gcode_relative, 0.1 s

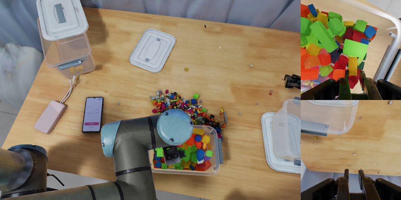R 594 -431 202, 70 10 -70, -14 99 0, 22. L 321 1 113, 15 9 -98, -42 91 2, 24. Camera 151 3 804, 41 8 -91, 17 -98 0

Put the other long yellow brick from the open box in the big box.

T1 G91 G1 X0.0 Y0.0 Z0.0 A0.0 B0.0 C0.0 S22.4
T2 G91 G1 X0.3 Y-0.9 Z-0.5 A0.0 B0.0 C0.0 S24.2
